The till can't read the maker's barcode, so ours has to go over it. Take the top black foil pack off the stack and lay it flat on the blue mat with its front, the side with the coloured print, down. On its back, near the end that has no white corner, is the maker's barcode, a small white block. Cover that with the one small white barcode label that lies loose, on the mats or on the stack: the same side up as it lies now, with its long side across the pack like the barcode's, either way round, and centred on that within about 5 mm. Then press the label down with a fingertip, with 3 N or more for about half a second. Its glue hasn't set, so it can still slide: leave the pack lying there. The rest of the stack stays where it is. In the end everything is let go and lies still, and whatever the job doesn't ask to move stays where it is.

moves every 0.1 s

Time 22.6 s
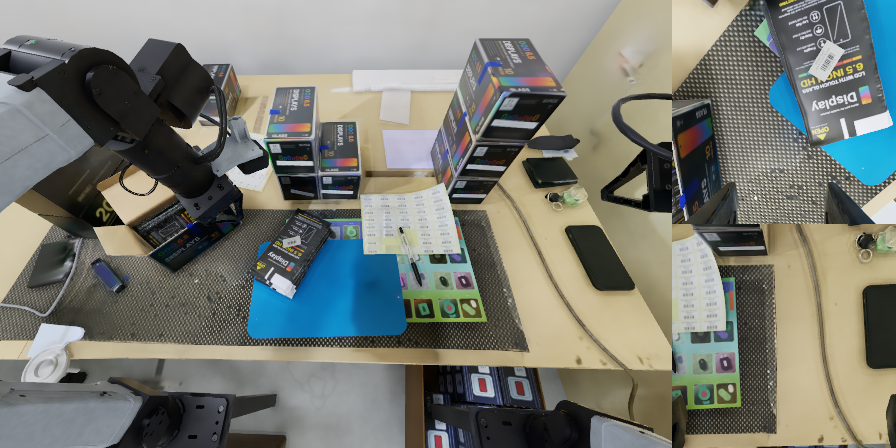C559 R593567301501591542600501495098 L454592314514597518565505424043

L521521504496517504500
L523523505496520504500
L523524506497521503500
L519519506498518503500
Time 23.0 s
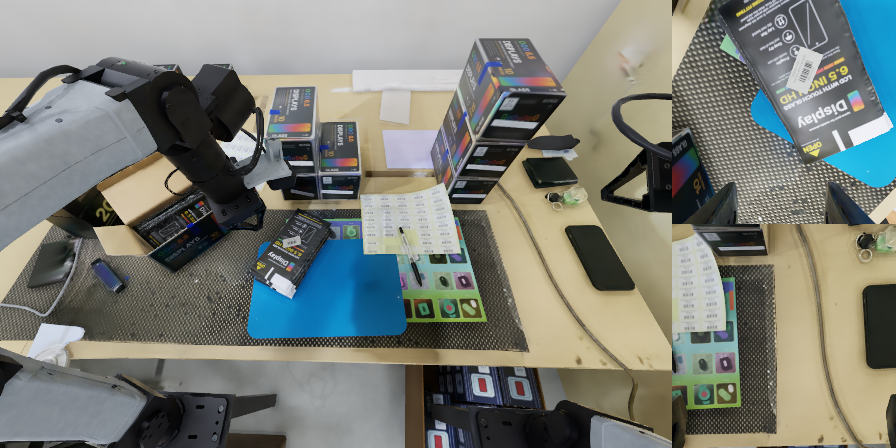C559 R593567301501591542600501495098 L460601315513599510550502414043

L522523505497520503500
L521525505496522503500
L517521505497518502500
L516522505497518502500
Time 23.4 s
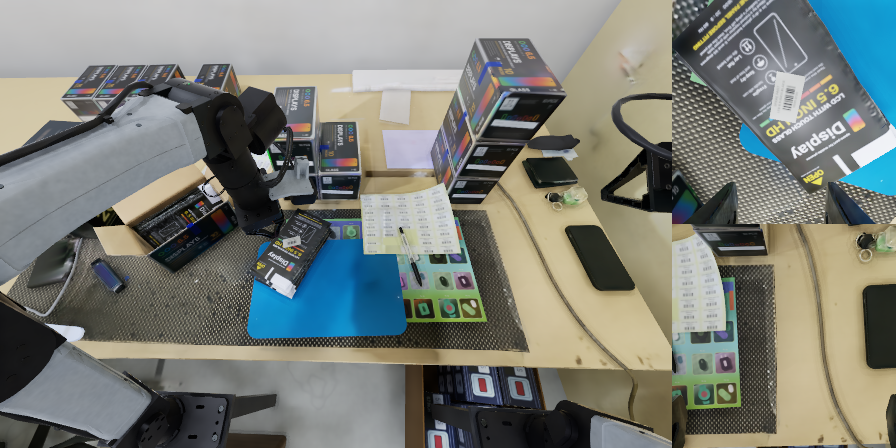C559 R593567301501591542600501495098 L466609316510599503535499406043

L515518504497517502500
L515519503497517502500
L514518502497515502500
L509515501498511501500
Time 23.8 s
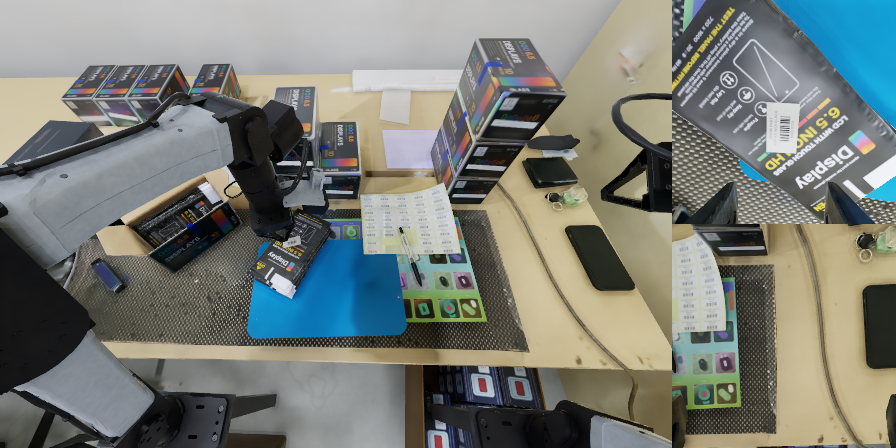C559 R593567301501591542600501495098 L470615317509600499523497403043

L505512501499508501500
L503511501499505500500
L501511499498504501500
L500514497497504502500
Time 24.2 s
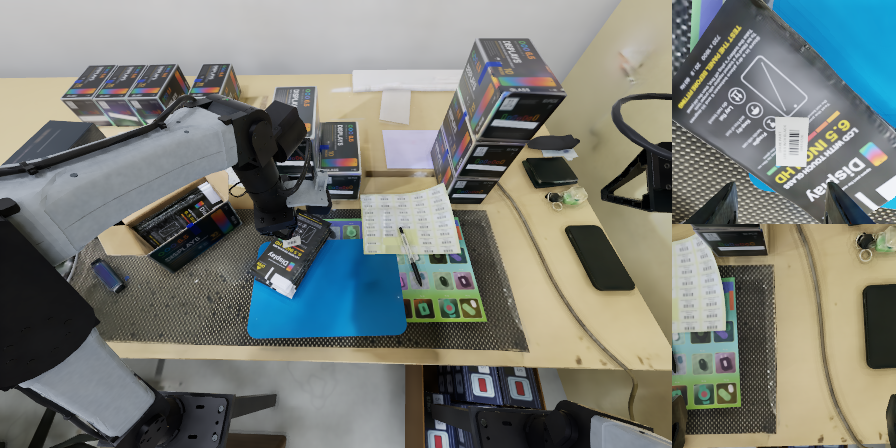C559 R593567301501591542600501495098 L471616319510599502520500402043

L499516495496503502500
L499518494496503502500
L499517494496503502500
L499514495497503502500
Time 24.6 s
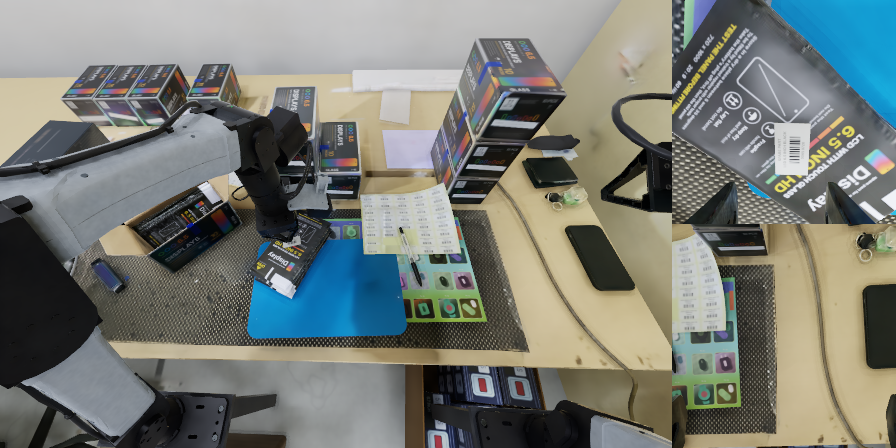C559 R593567301501591542600501495098 L471618319510600501520499402043

L499511495497503502500
L499510494497503502500
L499509494496503502500
L498509493496503502500
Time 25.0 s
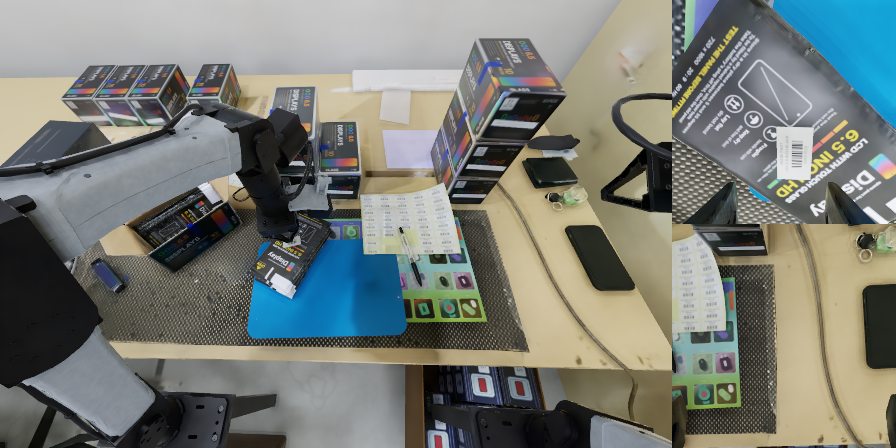C559 R593567301501591542600501495098 L471619319510599502520500402043

L498508494496503502500
L498507494497503502500
L499505494497502502500
L499503495
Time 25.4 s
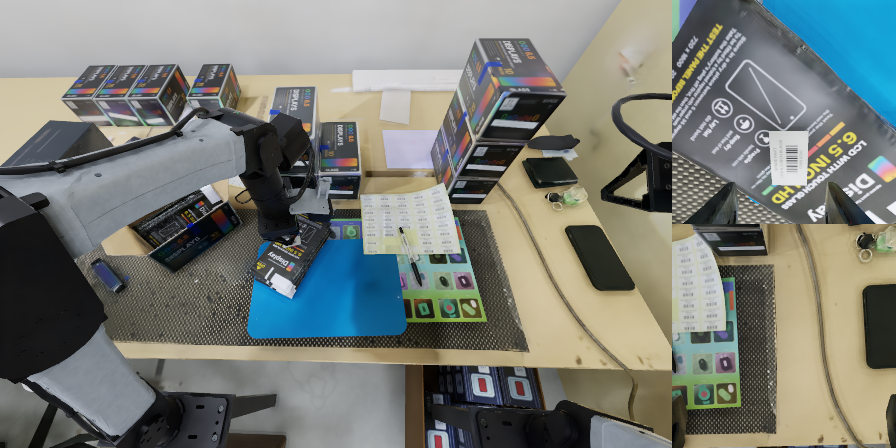C559 R593567301501591542600501495098 L471621318509600499517498402043

L498501497
L498500497
L498499498
L497499498
L498499498
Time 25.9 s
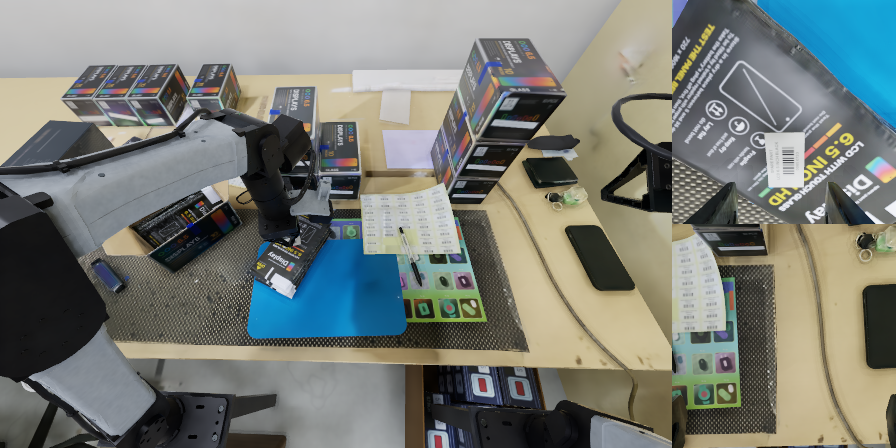C559 R593567301501591542600501495098 L471621318508600499517497401043

L498499499
hold
hold
hold
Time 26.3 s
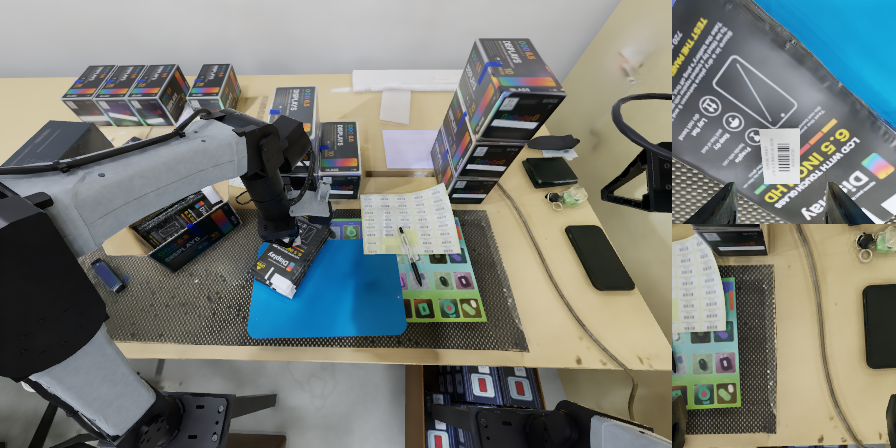C559 R593567301501591542600501495098 L471621317508600498517496401043

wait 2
L502503501500498498500
L503508501500497498500
L504512501500497498500
L505515501500498498500
L506515503501498497500
L506514505502497497500
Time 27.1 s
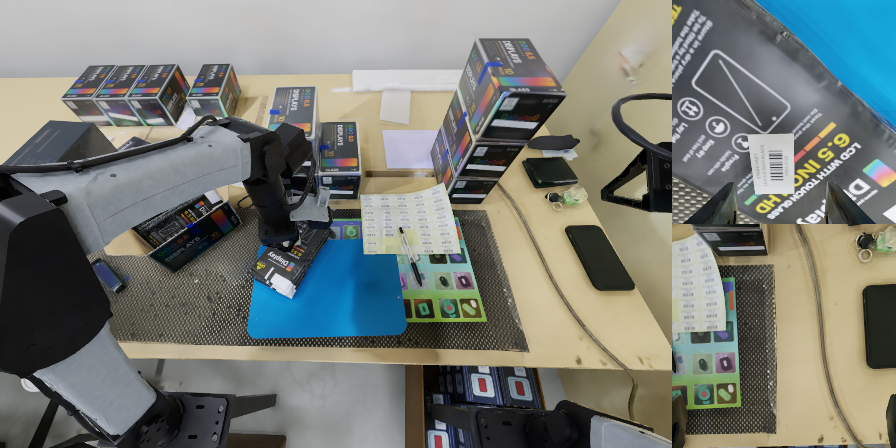C559 R593567301501591542600501495098 L470625316507600495517494402043

L507512505503497496500
L507511505503497496500
L507510505503497496500
L507508506503497496500
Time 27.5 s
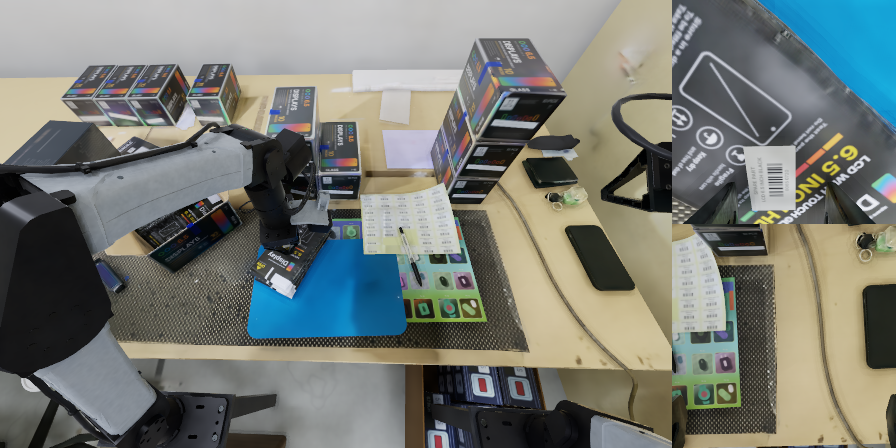C559 R593567301501591542600501495098 L470627316507600496517495402043

L507507506502497497500
L507507505502498497500
L507507506502497497500
L507507506502498497500
L507507505502498497500
L507507505502498497500
L507507505502497497495
L506507504501498497495
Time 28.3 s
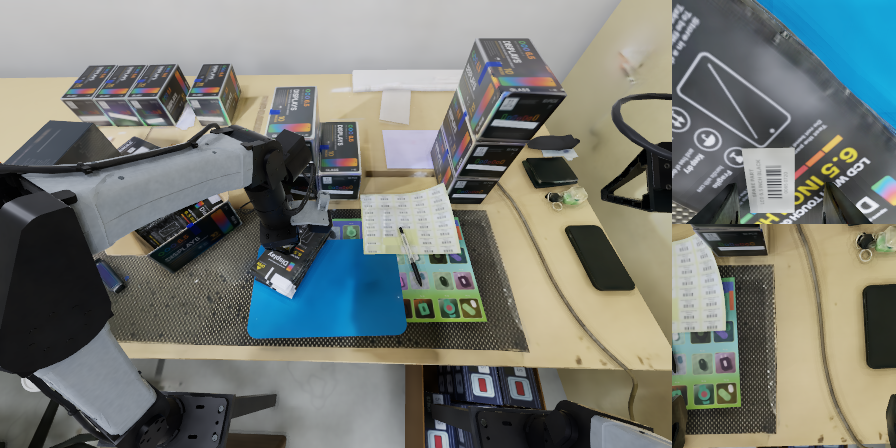C559 R593567301501591542600501495098 L470627316507600496518494402040

L506506505502498497495
L506506506502498497495
L505506506502498497495
L505507506503499498495
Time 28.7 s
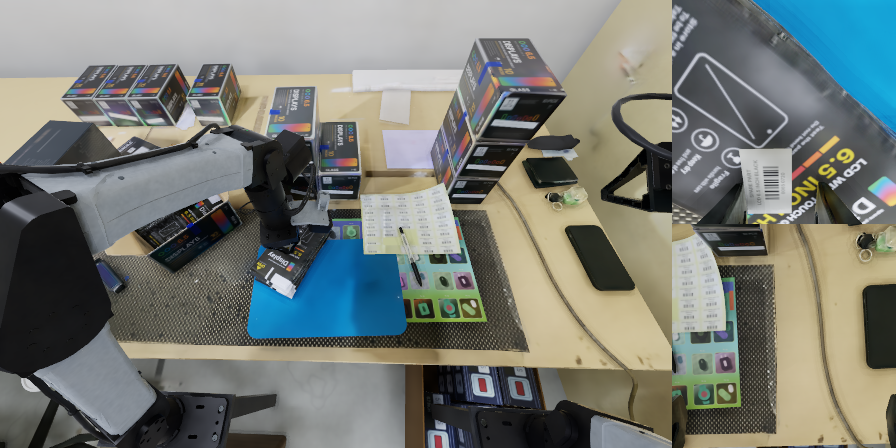C559 R593567301501591542600501495098 L470627315507600495518494402033

L505507506503499498495
L505506506503499498495
L505506506503499498495
L505506506502499498495
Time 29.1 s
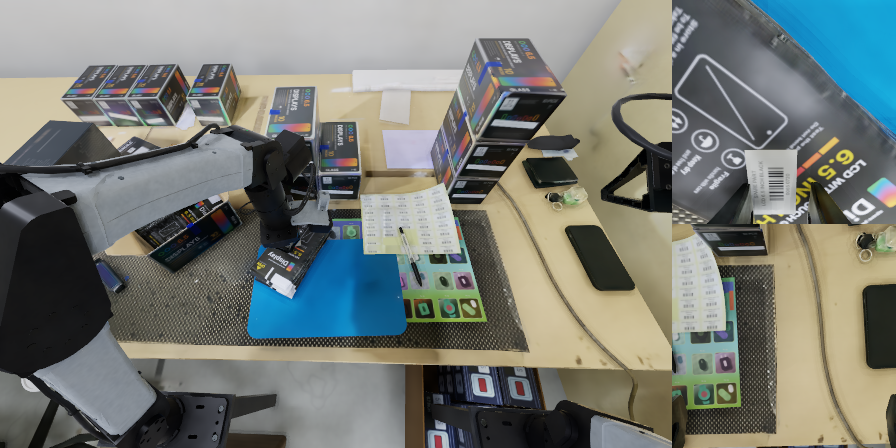C559 R593567301501591542600501495098 L471627315508600495518494402027

L504506506502499498495
L504506506503499498495
L504506506503499498495
L504506506502499498495
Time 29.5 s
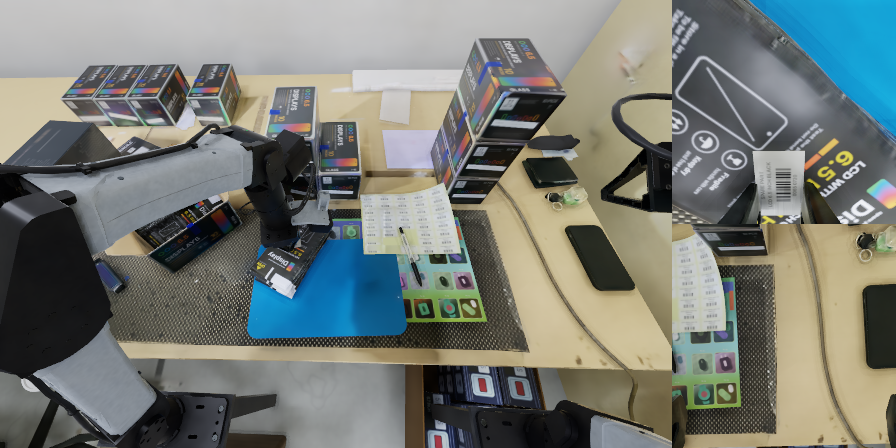C559 R593567301501591542600501495098 L471627315508600495519494402021

L504506506502499499495
L504506506502499499495
L504506506503500499495
L504506506503500499495
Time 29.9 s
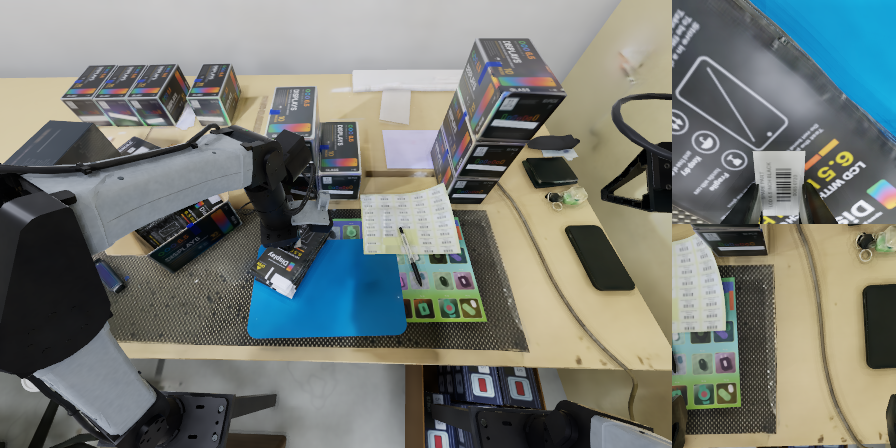C559 R593567301501591542600501495098 L471627315508600495519494402020

L504502506502500499508
L504498506
L504491506
L504485506
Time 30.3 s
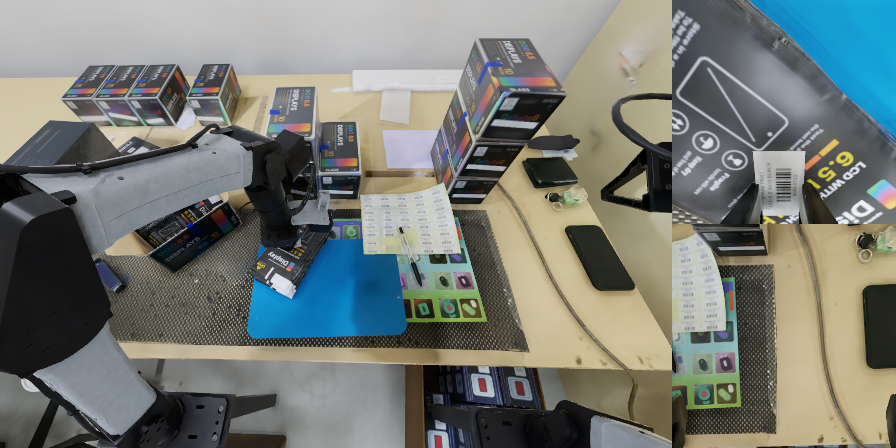C559 R593567301501591542600501495098 L471627316508600496519494402020

L502479502502492499500
L500474497502484500500
L495475488501478500500
L491474480502475501500
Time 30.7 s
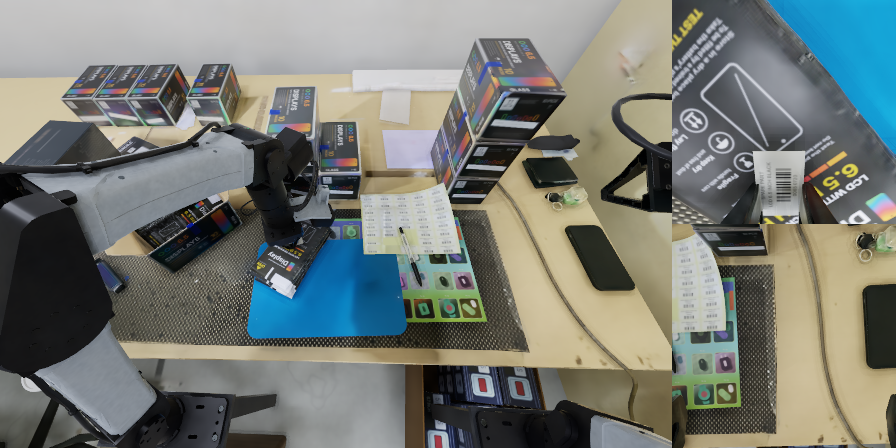C559 R593567301501591542600501495098 L471627315509600497532494406020

L487475474502473501500
L487476473502472501500
L487479476503471501500
L488482478503471502500
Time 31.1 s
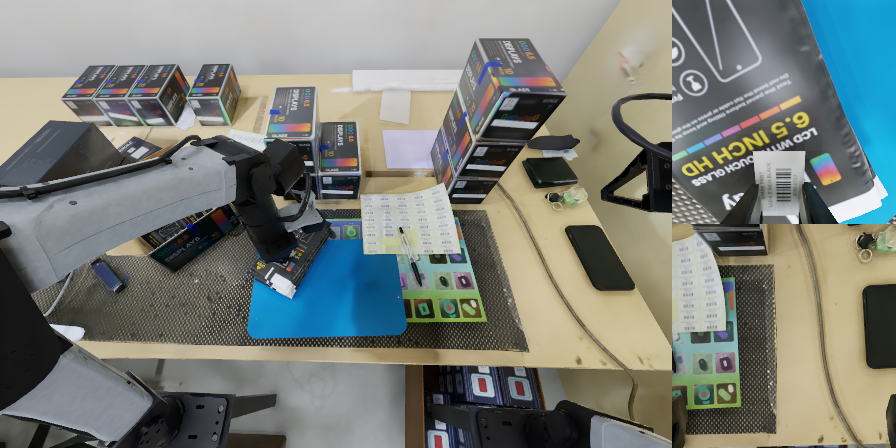C559 R593567301501591542600501495098 L468625306507600496556493417020

L488484479504471502500
L489484480505471501500
L488484480505471501500
L489483481505471501500
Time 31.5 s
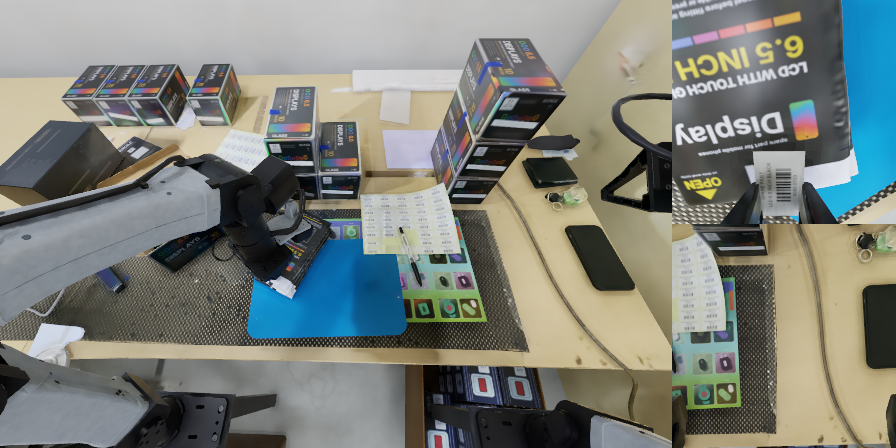C559 R593567301501591542600501495098 L464624298504600496576494435020

L489484482505471501500
L489486481505471501500
L488489481505471501500
L488491482505471501500
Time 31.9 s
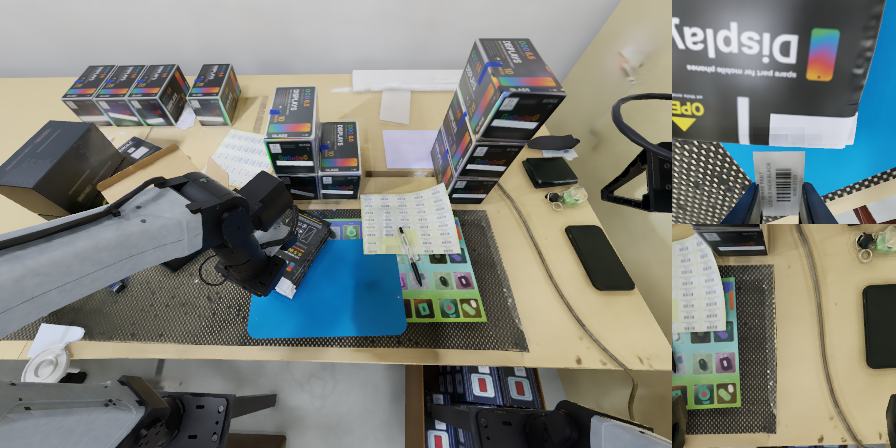C559 R593567301501591542600501495098 L461624290502600497591497458020

L489496484505471501500
L490500486505471501500
L493505492505472501500
L496506497506474501500
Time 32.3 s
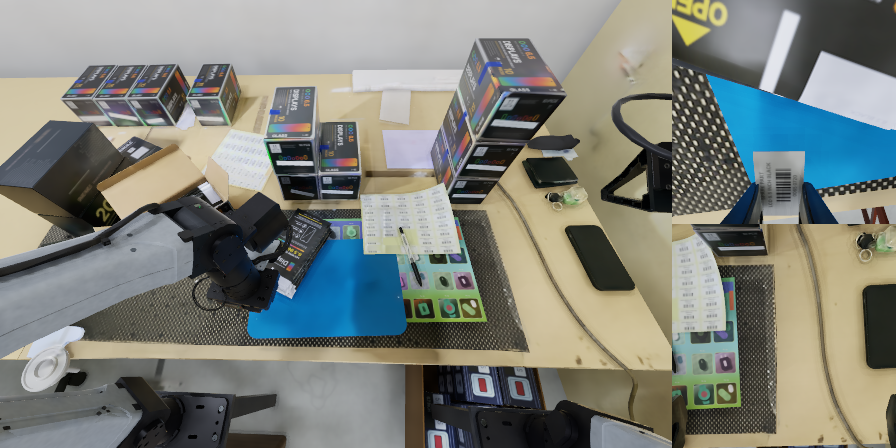C559 R593567301501591542600501495098 L458629284500600496599500484020

L498503503507479500500
L499501505507485500500
L500500507506490499500
L499500506506493500500
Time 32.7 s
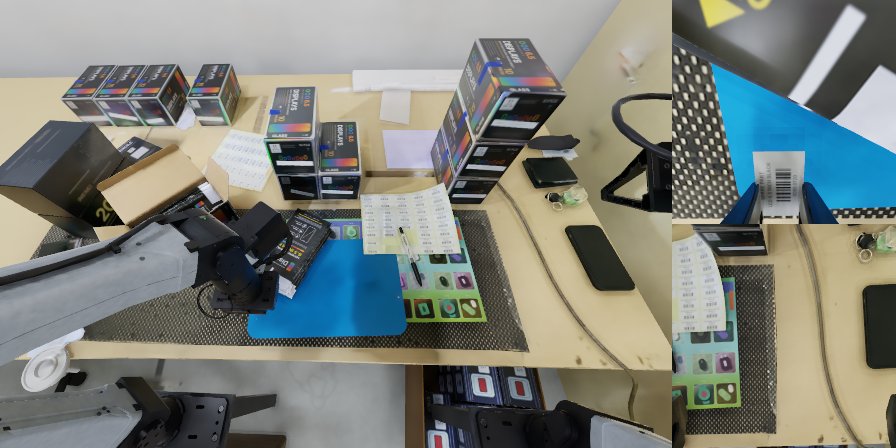C559 R593567301501591542600501495098 L458632283500600498600500498020

L499501505505495500500
L498502504504496501500
L498503504504497501500
L498502504503497501500
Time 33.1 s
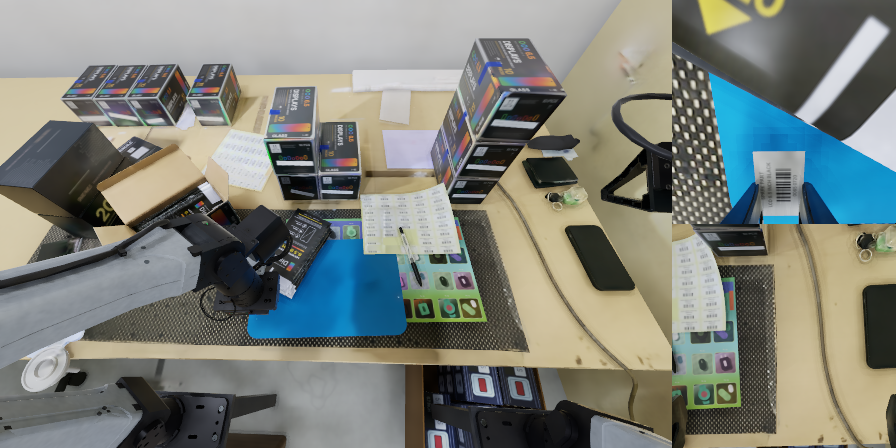C559 R593567301501591542600501495098 L459634284500600499600500502020

L498500504503498501500
L498497504503499501500
L497496503503499501500
L497496502503500502500
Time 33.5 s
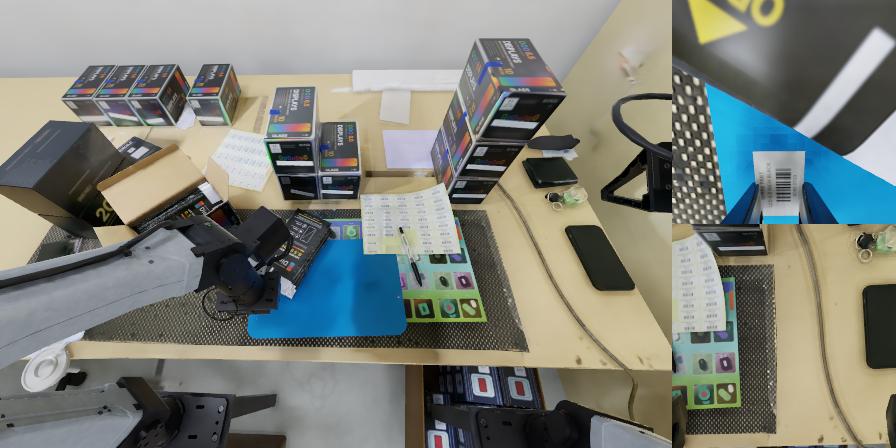C559 R593567301501591542600501495098 L459635284500600500600500503020

L496495502503500502500
L497495502
L498495501
L499495501
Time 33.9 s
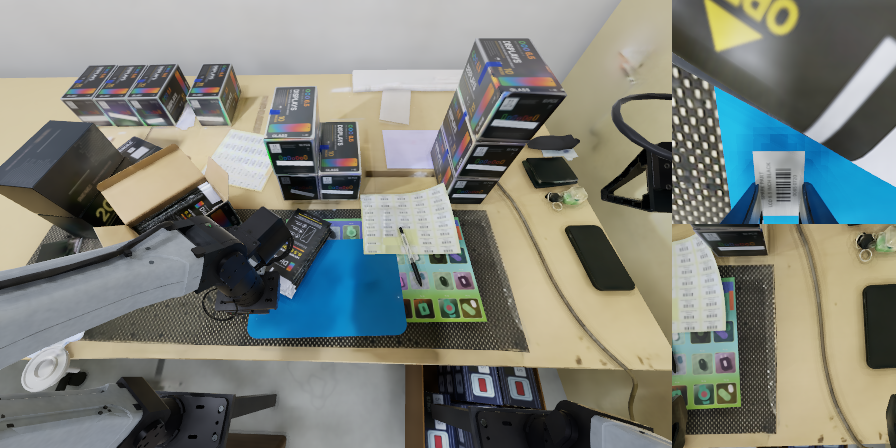C559 R593567301501591542600501495098 L458635285499600501600501503020

L499495500
L499496500
L500497499
L499499498
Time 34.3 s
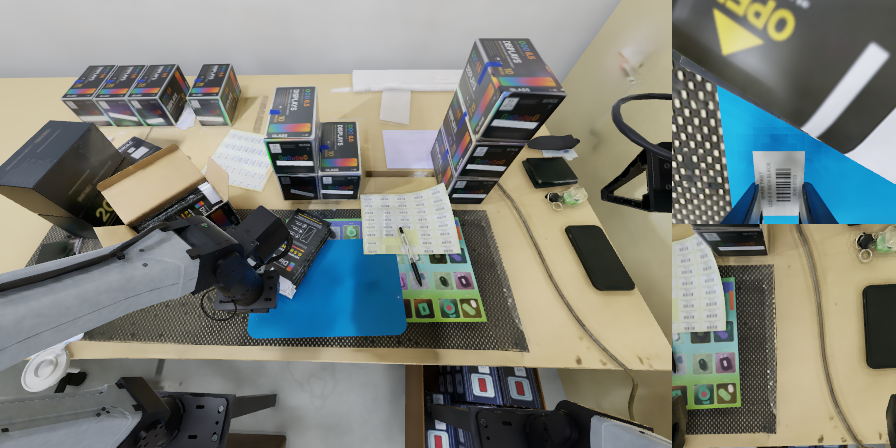C559 R593567301501591542600501495098 L458634285499600503600501503020

L499500498
L499500498
L499500498
hold
hold
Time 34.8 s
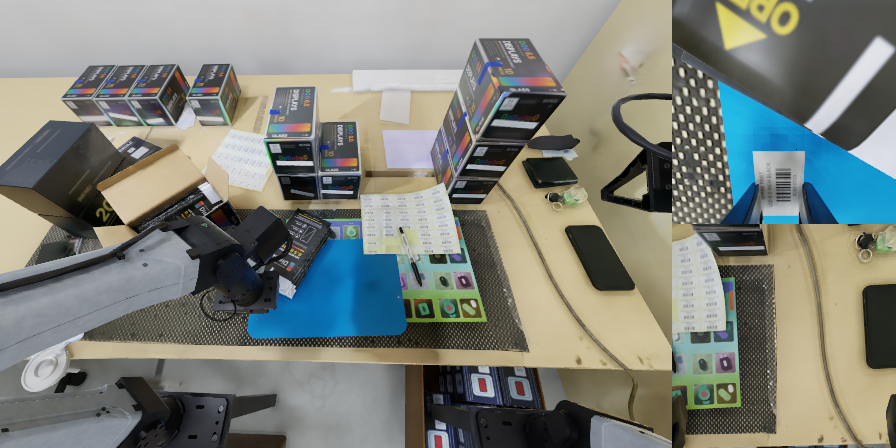C559 R593567301501591542600501495098 L458634285499600502600501503020

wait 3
L500503500
L500507500
L500511500
L501514501
L503514503
